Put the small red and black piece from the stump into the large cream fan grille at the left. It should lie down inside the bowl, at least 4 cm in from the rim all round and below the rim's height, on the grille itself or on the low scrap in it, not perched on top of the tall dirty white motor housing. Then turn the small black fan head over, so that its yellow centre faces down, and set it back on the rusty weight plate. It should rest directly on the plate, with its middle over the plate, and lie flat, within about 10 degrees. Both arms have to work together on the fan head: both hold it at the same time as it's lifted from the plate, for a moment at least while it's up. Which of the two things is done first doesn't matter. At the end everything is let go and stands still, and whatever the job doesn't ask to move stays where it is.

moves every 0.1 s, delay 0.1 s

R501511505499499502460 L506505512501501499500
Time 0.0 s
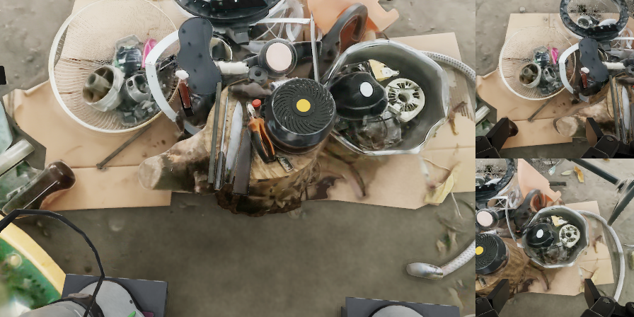C575 R595581287504587549600499495088e570535138 L417583299504588548600498495088e423536148

R503522511499499505460 L511509523501503499500
R504544521498497511460 L527519543503510496500
R504562530497495516465 L542529559503518493500
R502574535495492522475 L556537561501527490500
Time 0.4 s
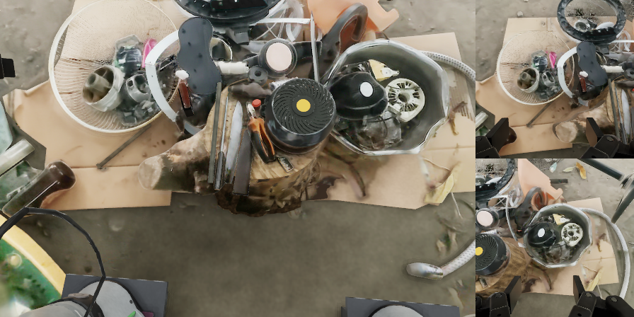C575 R596590290497588548600506496054e575531143 L421586306508586551599497488088e419531154

R501579538493491526486 L561543558499532489500
R499577539492491528500 L562543549498535487500
R500573539492491529500 L560539542498535487500
R501564538492491529500 L558537533500534485500
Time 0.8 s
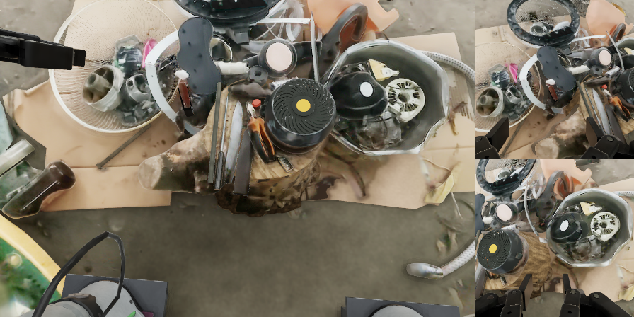C575 R594613298465585541593537503039e591519162 L440599317536584542588484456088e404520174

R502558537492491528500 L557537527502533484500
R502552532492490526500 L556538521505531482500
R504534525494492517500 L538526516505521487500
R505531513492493512500 L538527513506519486500
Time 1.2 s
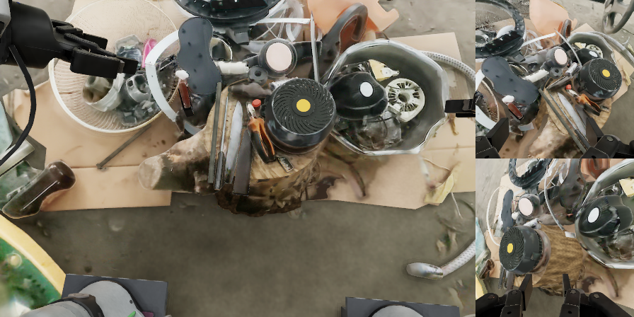C575 R591630305437571531576565505039e600513191 L457611321561574527566471431088e391517196

R504519514496494509500 L525514511505512491500
R504511516500495507500e415500600 L516507510504508493500
R506513520500494507500e404519617 L523514508507510490500
R504518518499493506500 L518510508507508491500
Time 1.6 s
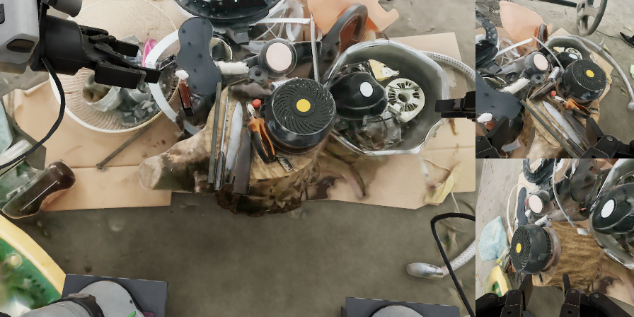C575 R590632308426561529566575507039e589513217 L463616322570568522555469422088e385518208

R499533514495491513500 L531521506509512485500
R493544512492490519500 L540527503514514480500
R490547512491489526500 L548532502518516475500
R487547513491489529500 L553537498520517472500e422595572
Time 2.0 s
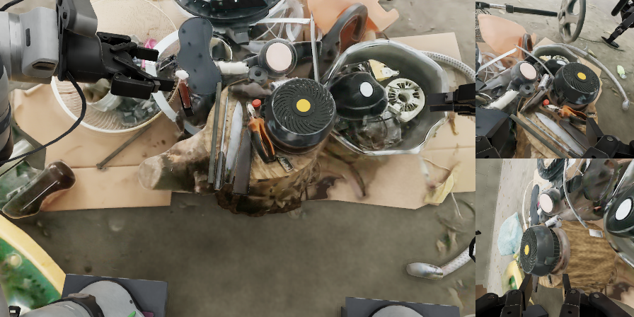C575 R586640311413546518548588507039e578527248 L472627322583553517535473410088e373530224

R484544514492489531500 L556537497521516469500e424616570
R479538514493489532500 L557538498522516468500
R475533514494488533500e541586552 L558540500523515468500
R465530513495490529500e531574538 L562546502521515472500
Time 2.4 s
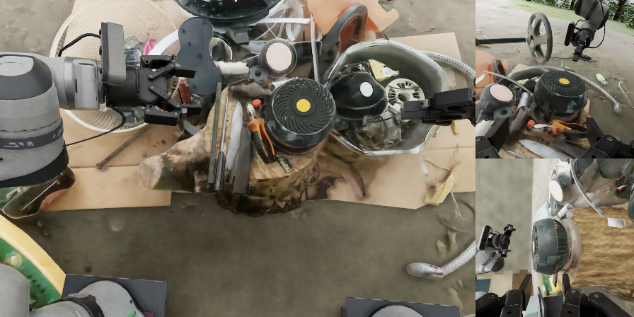C575 R580651313403521508522598502039e583546266 L484639318595531509514485402088e361552241

R456528513496492525500 L566552503519515475500
R450521512498495517500 L565550505512511482500e510610557
R446513510499496510500 L562547507507506488500e520591549
R453503508500498505500 L554535508503502492500
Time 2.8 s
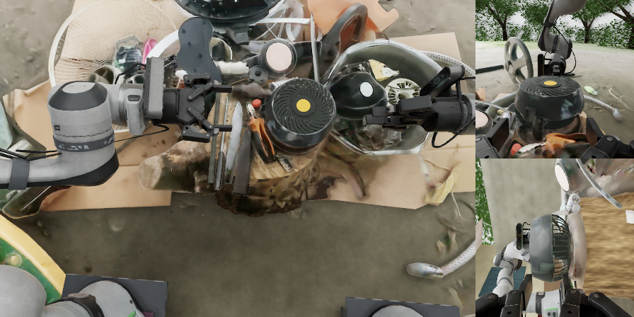C575 R565662316400502502502600499039e587561274 L502654316599512499499498400088e358580256

R460497506e487492498 L545527509502500496500
R471495505e491488496 L534518508
R478494504 L527512507
R487492504 L517509506e513509514
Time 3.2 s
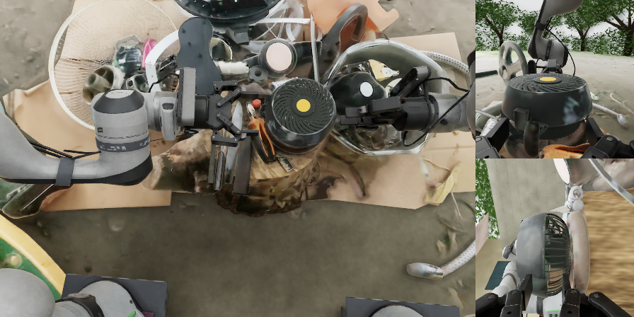C575 R554663316400499498499600500039e583563275 L514659317600509499499499400088e363594264

R493490504500503499500 L510506505e509503510
R495490503500503499500 L505505505
R496490503500503499500 L503504505
R496490503500503499500 L503504504
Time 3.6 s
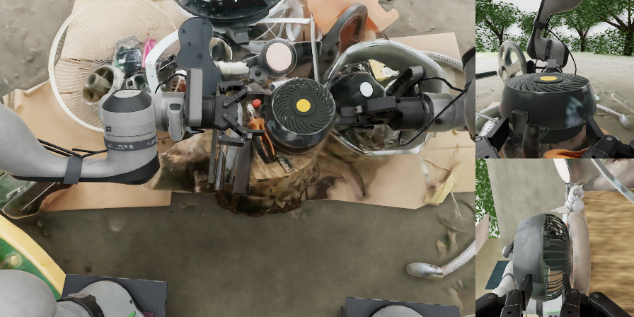C575 R554663317400499498499600500039e583563275 L515660317600508499499500400088e365595265

R496490503500503499500 L504504503
R497491502 L504503502
R497493501 L503503501
R498496501 L502502501
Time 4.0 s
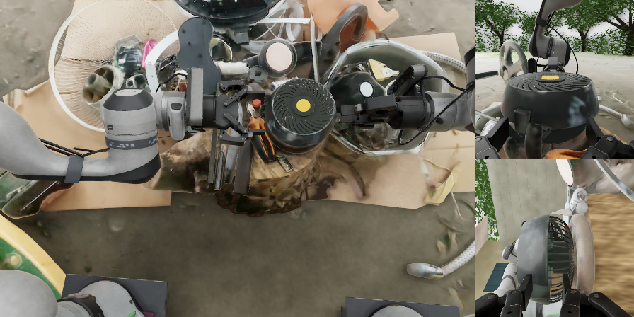C575 R553661317400500500500600501039e582561274 L516660318600508499499500400088e365595266

hold
hold
R500503500
R501503500
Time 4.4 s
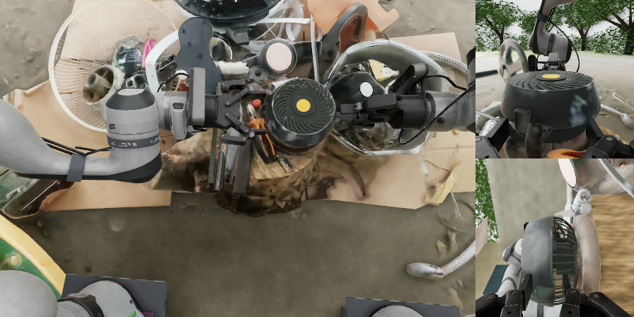C575 R553660317400500501500600500039e582559274 L516661318600509499499500400088e366595267

R501502500
R501502500
R501502500
R501502500
R501502500
R501502500
R501502500
R501502500
R501502501
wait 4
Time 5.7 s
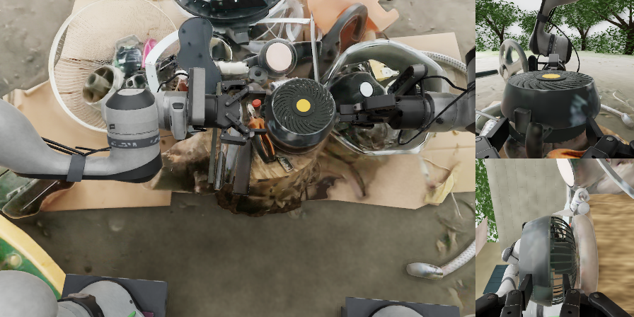C575 R553661317400501501501600500039e582559274 L516661318600509499499500400088e366595267

hold
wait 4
R498498498 L503499498
R495497498 L506499498
R492497498 L509499498
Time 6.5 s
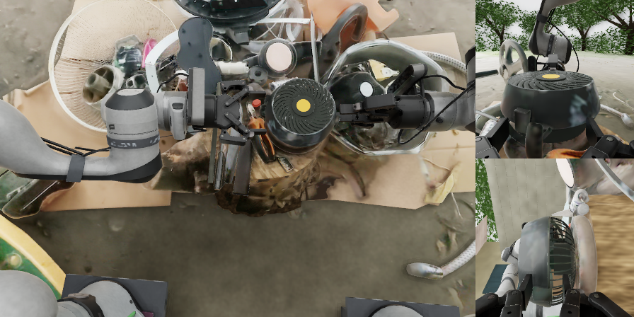C575 R553661318400501501501600500039e582560274 L516661318600509499499500400088e366595267

R489497498 L511500499
R487497497 L513500501e509500510
R485497497 L515501502e511501511
R484498496 L517502502
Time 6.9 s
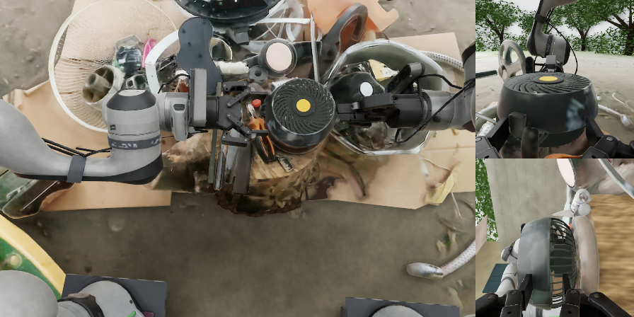C575 R551661318400500500500600501039e581560274 L518660317600508500500499400088e366595267

R482498496 L517504503
R481498496 L518504504
R477498497 L520504503
R474498497 L522503501
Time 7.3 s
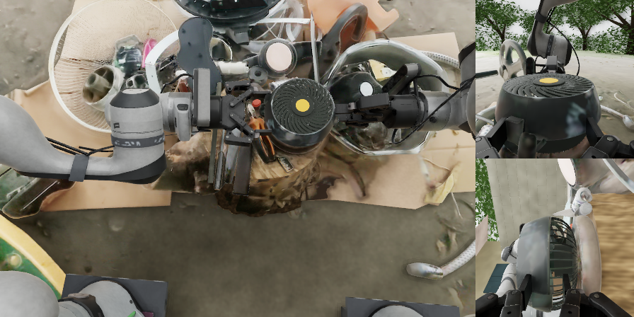C575 R549661318400500500500600500040e580560274 L519660318600510501501500400088e367595268

R472498497 L524503500
R473495494499499500500 L524499497500502498500
R472492491499497501500 L524495495500503498500
R472483487498495502500 L523484493499504497500e513495513
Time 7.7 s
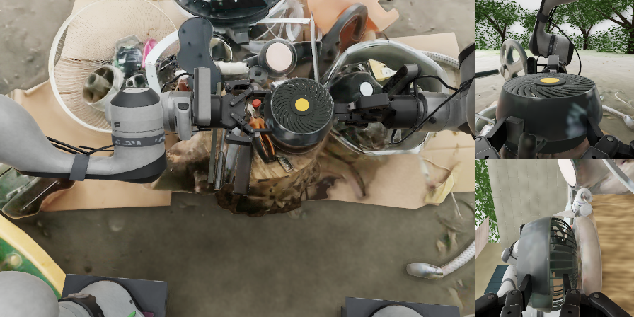C575 R549661318400499501499600500040e580559274 L519660318600510501501500400089e367594268

R472473484498494502500 L523473490499505496500e511489511
R472461482498493503500 L523460489499505496500
R473452480498493503500 L523451488500506496500
R473450480498493503500e495457478 L522450488500506496500
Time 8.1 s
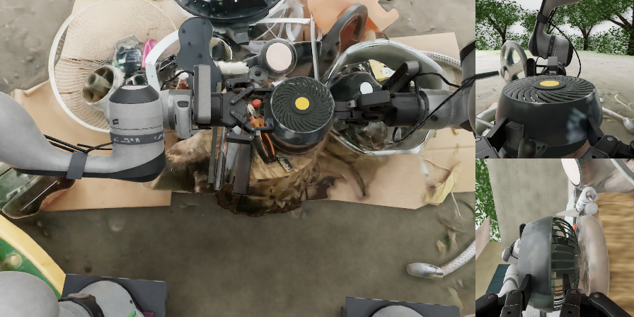C575 R549657318400499500499600499040e580557273 L519655318600509500501499400089e367591268

R472451481498494502500e495457477 L520453488499505496500
R471462481499495502500 L520464488498505496500
R471472482499496502500 L519474489498504496500
R472481483499496502500 L520483489498504496500
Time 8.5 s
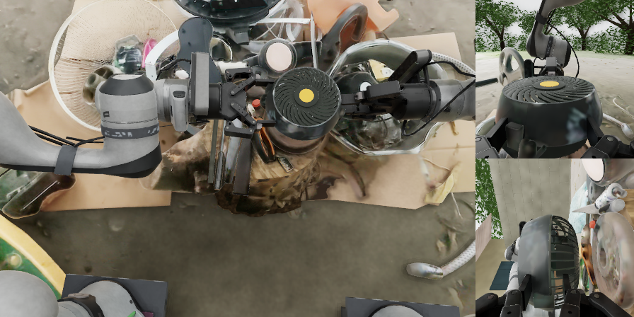C575 R549648317400498498499600499040e580551270 L520646317600510499499500400089e367585268

R472485484499496502500 L520487490498504496500
R472486485499496502500 L520488491498504496500
R472486485499496502500 L520488491498504496500
R472486485499496502500 L520488491498504496500
R472486485499496502500 L520488491498504496500
R472479486492496502500 L520481492491504495500
R472473486485495501500 L520475492484504495500
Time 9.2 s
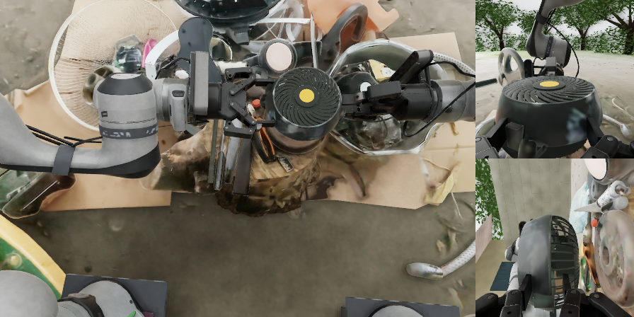C575 R549648317400498498498600497040e580550269 L519646317600510499499499400089e367584267

R472468487476495501500 L520470493475504494500
R472465487470495500500 L520466493468504493500
R473467486464495500500 L521469493462504492500
R473471486460495500500 L521473492458504492500
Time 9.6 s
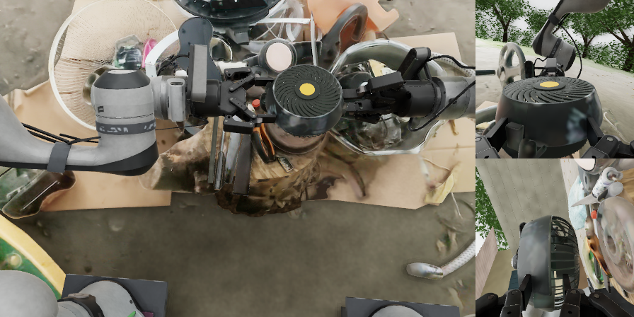C575 R549643317400498498499595469040e580547268 L519642317600507499501472404089e367580267

R474478486457495500500 L523479492455504492500
R476483486455495500500 L524483492453504492500
R478486486452495499500e497486490 L526487492451504492500
R479489487451495499500e498487491 L527489493449504492500e519499518
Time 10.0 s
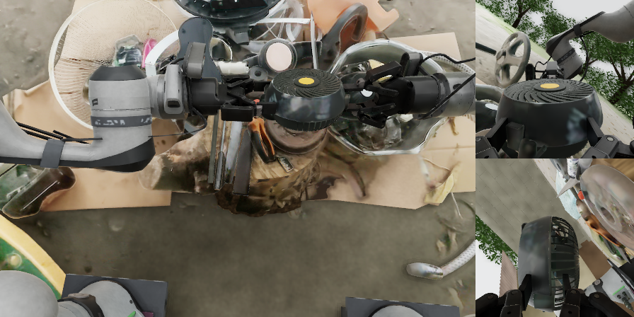C575 R549641317400498498500572431040e580545267 L519640318600503500503432426089e368576268

R480489487450495499500 L528489492448505493500e521498519
R480490488449495499500 L529489493448506494500
R480490488449495499500 L529489493448505494500
R481491488449495499500 L529489492448504494500
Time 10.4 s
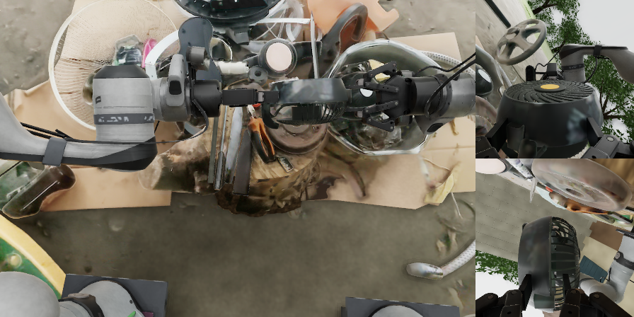C575 R550641317400499498502529404040e580545267 L520641318600502501502405470089e370574269

R481492488449495499500 L530488492448502494500
R481492487449495499500 L530488491448501494500e519497515
R481493487449495500500e499492495 L530488491448501495500e519497515
R481494487448495500500e499493495 L530489490448501496500
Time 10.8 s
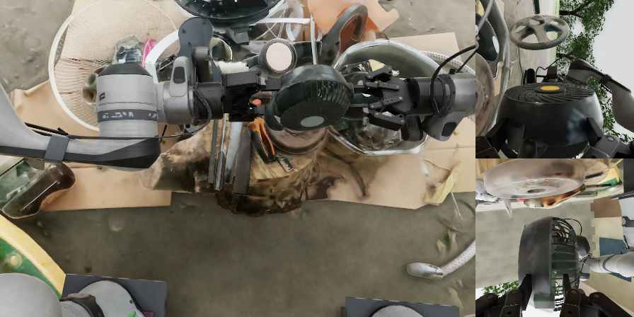C575 R551641317400499498502478403040e581545267 L521642318600503505501402522089e373572271

R481495487449495500500 L530489490449501497500
R481496487451495500500 L530489491450501498500
R480497487453495500500 L530489492452502498500
R479499487454495500500 L530490493454503498500
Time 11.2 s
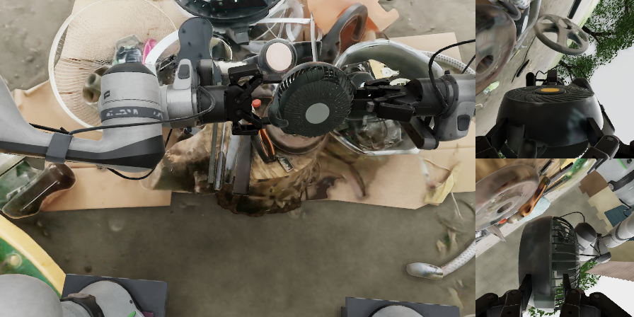C575 R553642317400499499502433426040e581545267 L523644317600506507500425567089e375569272

R478502487456495500500 L529493495456504498500e526490516
R477506488457495501500 L530497496457503498500e527492517
R476511489460495501500 L530502498460503500500
R475515490463495501500e497510506 L529507501463502501500
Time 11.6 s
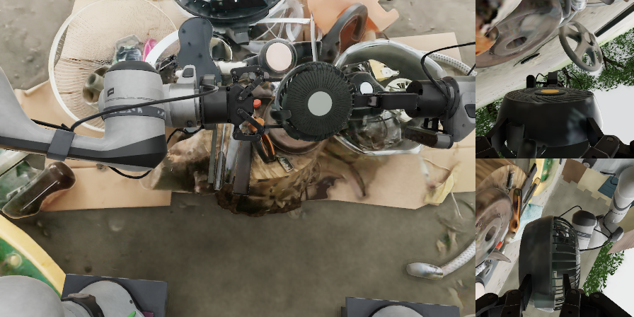C575 R554644316400499499501408461040e582547268 L524646316599511505500461592089e379565273

R474520491468495502500e498514508 L529511504468502503500
R474522492472495502500 L529514506471502505500
R473523493478495503500 L528516507477502507500
R472524493483495503500 L528516508482502508500e537495519
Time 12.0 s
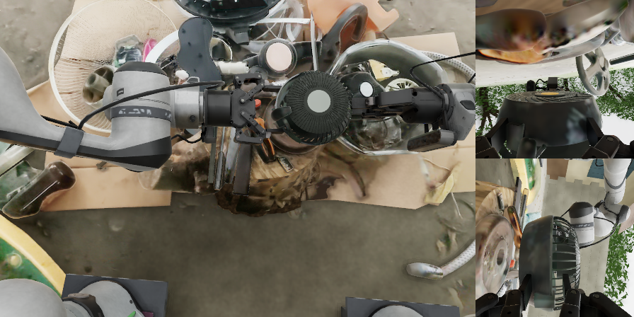C575 R554651316400499500501400490040e583551270 L524653315598520502500491600089e384562275

R471522492489495503500 L527514508488502509500e535496517
R471519492493495503500 L527512507493503509500
R470516491496495503500 L527508507496503507500
R470513491498495503500 L528505508498503506500
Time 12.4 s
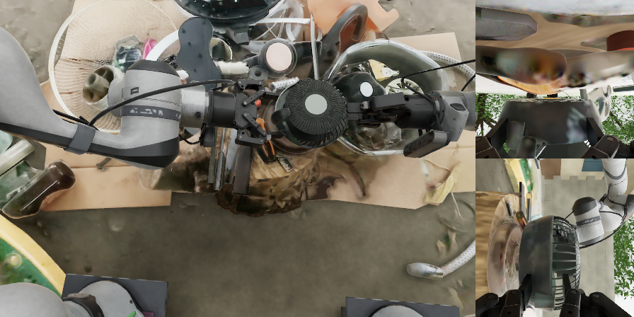C575 R555658316400499500501400500040e583557273 L524661315595533500500500600089e390559277

R471510492499495503500 L528502508499503503500
R471508492500495503500 L529499508499503501500
R471505492500495503500 L529497508
R471504492500496503500 L529495508499502497500
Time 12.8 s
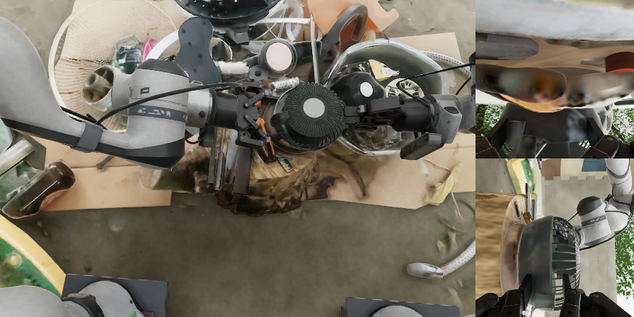C575 R555662316400499499501400501040e584560274 L523665315592539500500501600089e393558278

R471502492500496503500 L529494508499502496500
R471501492500496503500 L530493507500502496500
R472500492501496503500 L530491508500502495500
R472499492501496503500 L531490508500502495500
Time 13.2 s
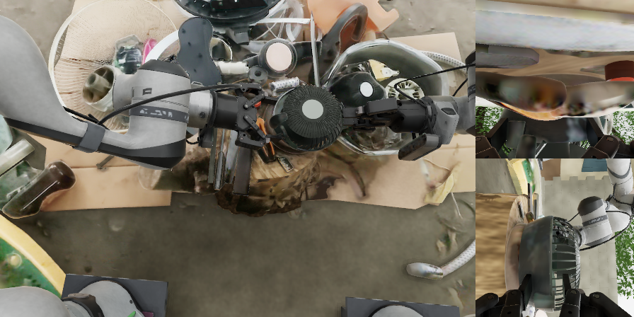C575 R554663316400499499501400501040e584561275 L523666315592540500500501600089e394558279

R472498492501496503500 L531490508500502495500
R472498492501496503500 L531490508500502495500
R472498492501496503500 L531490508500502495500
R472498492501496503500 L531490507500502495500
R472498492501496503500 L531490507500502495500
R472498492501496503500 L531490507499502495500
R481499494501497502500 L522493505500502496500
R489499496500498501500 L512496503500501498500
R496499498500499501500 L504497501500501499500
R504498500500500500500 L496498500500500500500
R511496500 L489494500
R518494500 L481491500
R527487499 L475484501501502500500
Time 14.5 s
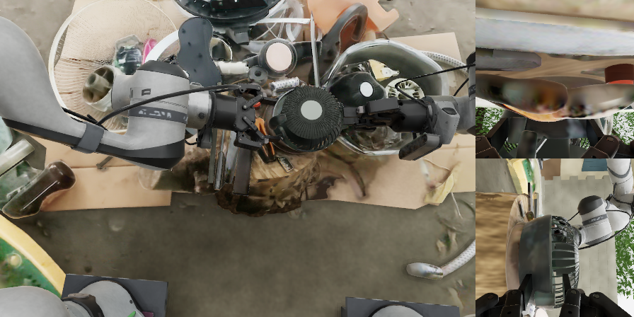C575 R557663317400499501501400501040e586561274 L520666315591541501499501600089e393555277

R533480497 L473478501502503500500
R537467496500498500540 L473473501509514504500e505455474
R538458496500498500540 L474471500515523508500
R533452496500498500540e519469483 L478472500520530512500
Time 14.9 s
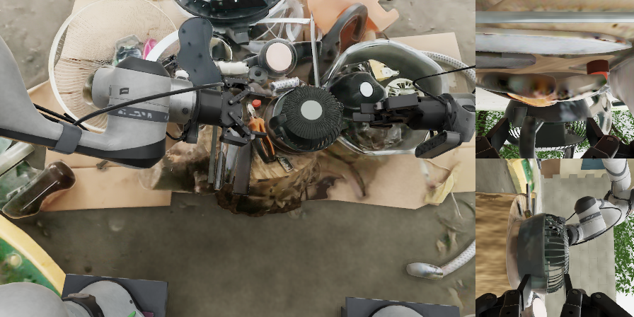C575 R566658317400499501501400501052e589560273 L513661317591542497507493600089e392548272

R527449496500498500535e517465481 L480475499522533515500
R518455496500498500526 L483480499522535517500
R511463495500498500516 L485484502523535519500
R504475493500498500507 L489487505523535519460
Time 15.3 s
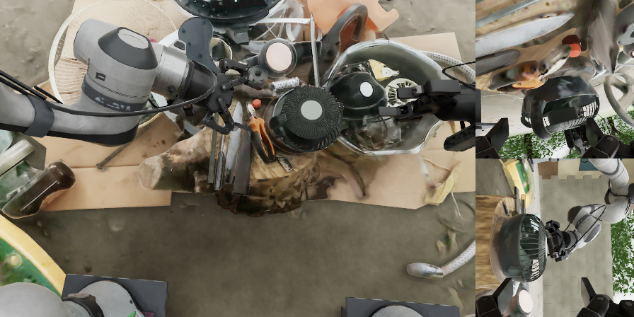C575 R574646318400499501501400501088e593555270 L508654317581556481539473588089e400536266

R499485492 L490488507524535518460e540473486
R498490491 L491489508524535517460e535479488
R498492491 L491491510523534517460
R498492491 L491494511523534517461
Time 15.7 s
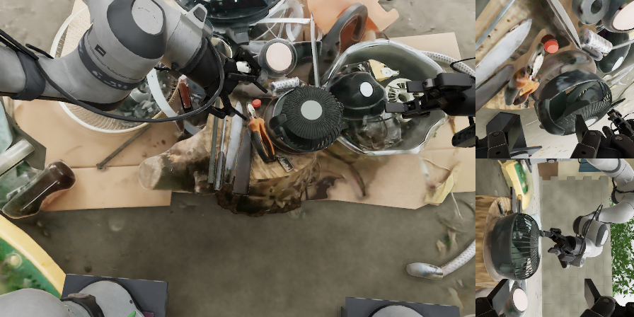C575 R574644318400499500501400500088e593552269 L507650318563573474570462561057e410528261

R498492491 L491495511523535516470
R498493493 L492496512524535516480e521492494
R498493496 L492497513524535516490e517494495
R498495498 L493499514524535516500
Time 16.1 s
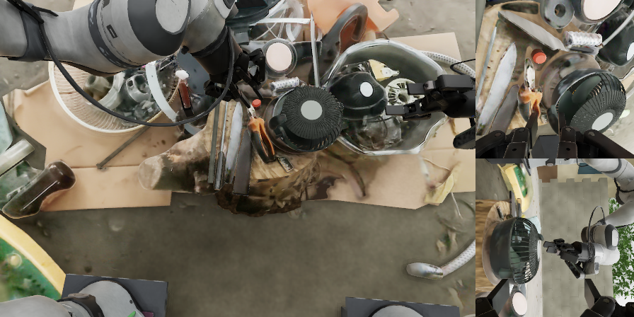C575 R574643316400499498501400501088e593551268 L506649321542588477590464524027e417524258

R499497499 L495500514524535515500
L497502515524535515500
R500503501 L498504517525535515500e512499500
R500504502 L499507519526535515500e509502503
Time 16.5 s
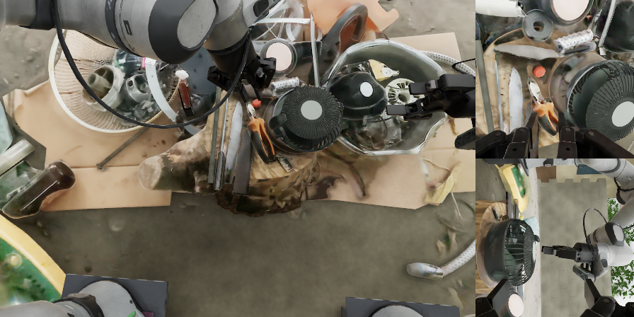C575 R574641316400498499502400501088e593550268 L505649323522597488596476484027e422523256

R500504502 L500510520526534515500
R501504502 L503515517521527511500
R501504502 L505519514516521509500e502512516
R501503501 L503522513510513506500e495517522
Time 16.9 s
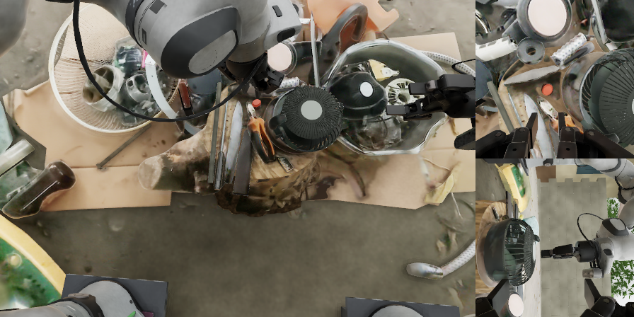C575 R574642316400498499502400501088e594550268 L505652326508600506587496451027e424523257

R500502501 L504524513506506502500
R500502501 L505520510502502499500
L506516509e491517522
L506511510e492514518
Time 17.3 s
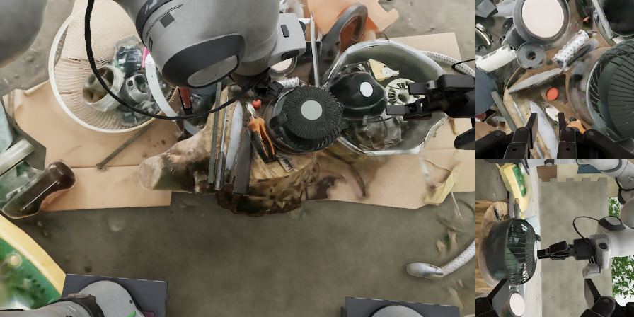C575 R574642316400499499501400501088e594550268 L505656327505599510584502446027e424525259

L506507511
L506505511
L505505510
L504505508
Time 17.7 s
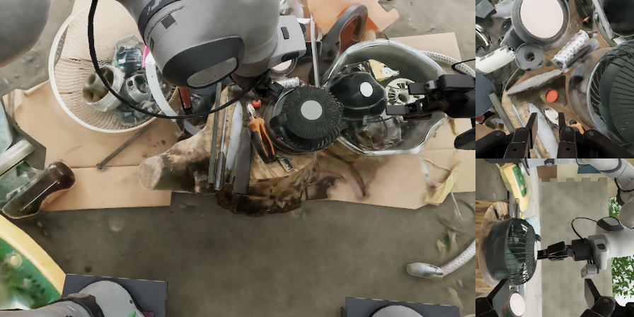C575 R574642316400499499501400501088e594550268 L506656328505599511584502446027e423526261

L503504505
L502503502
hold
hold
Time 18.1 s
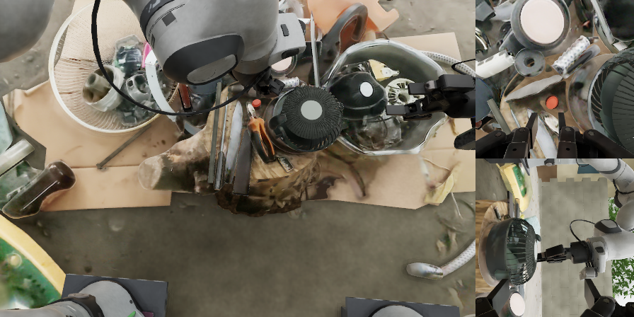C575 R574642316400499499501400501088e594550268 L506658330507599510585500447027e422528264

L499498499
L499497499
L499498499
L498498499
L497498500
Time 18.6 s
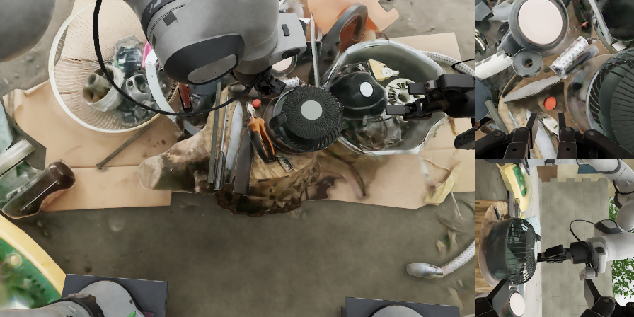C575 R574642316400499499501400501088e594550268 L507658329507599510585499447027e422528264

L497498500
L497498500
L497498500
L497499500
L498499499
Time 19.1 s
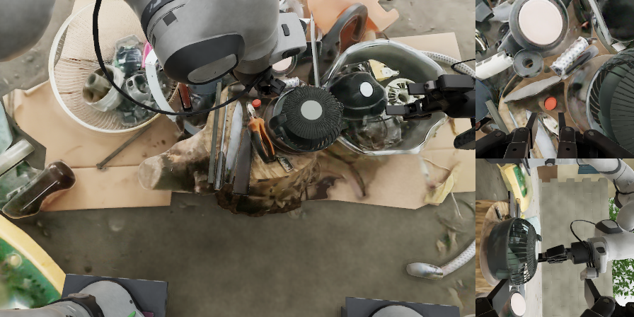C575 R574643316400499499501400501088e594550268 L507658330507599511585500447027e422528264

L498500499
L498500498
L498501498
L498501497
L499501498
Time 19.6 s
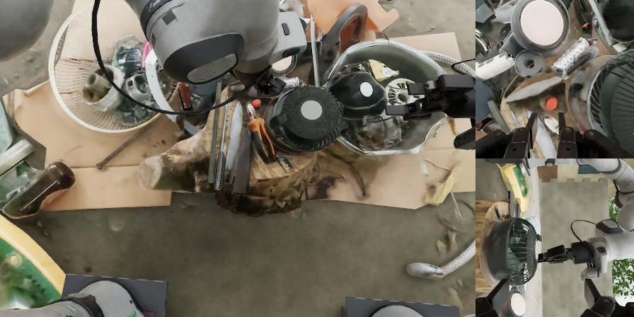C575 R574643316400499499501400501088e594550268 L507657330506599511585500447027e423528263

hold
hold
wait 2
L502508502500499500500
L504517503500497500500
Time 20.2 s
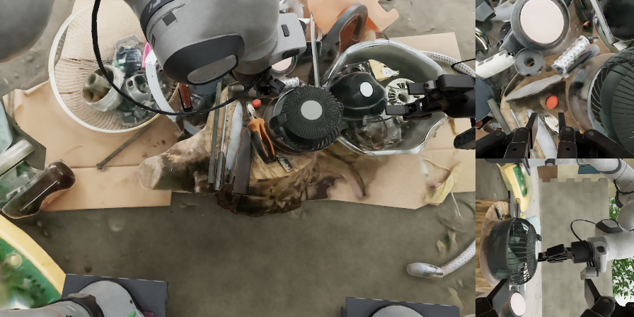C575 R574643316400499499501400501088e594550268 L506657329506599511585501447027e423528264

L505526505e495522523
L508532506501498499500e492530530
L511528505
L512529506498499497500
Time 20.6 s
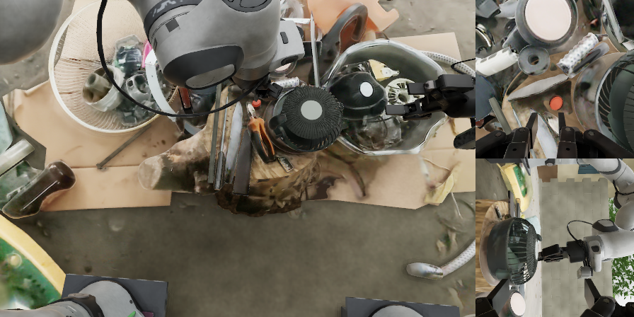C575 R574643316400499499501400501088e594550268 L505663329504599513586504449027e422531266

L511527507498499497500e485535531
L510523509e484534528
L511522508499500497500
L512519507498500496500
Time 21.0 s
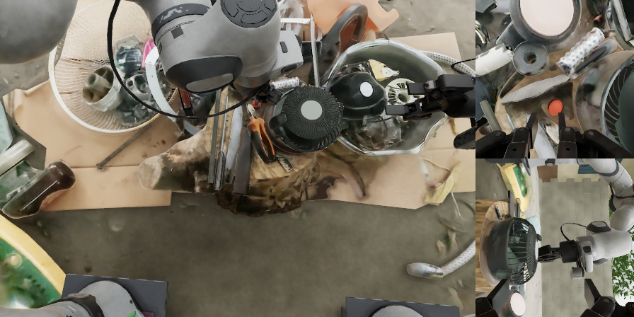C575 R574643316400499499501400501088e594550268 L505668330503599513586504450027e420536271

L511517506498500497500e483533523
L510515506498500497500e482532521
L511514505498500497500
L512515505498500496500
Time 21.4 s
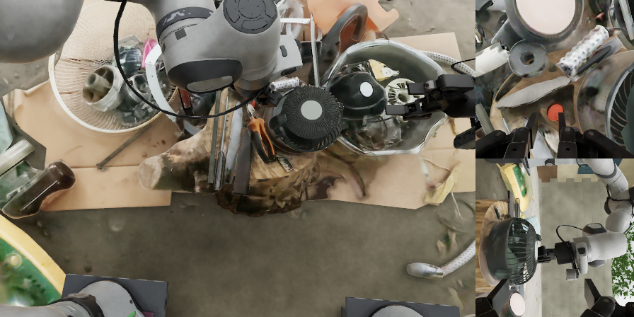C575 R574643316400499499501400501088e594550268 L506671331503599513586504450027e417541275

L511515505498500496500e485531519
L511512504499500497500e486528516
L510511504499500497500
L510511504498500497500
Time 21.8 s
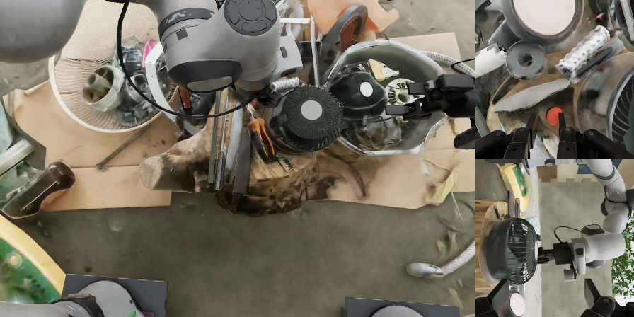C575 R574643316400499499501400501088e594550268 L506672331503599513586504450027e415544277

L509511503498500496500
L509511503498500497500
L509511503498500497500
L509511503498500497500
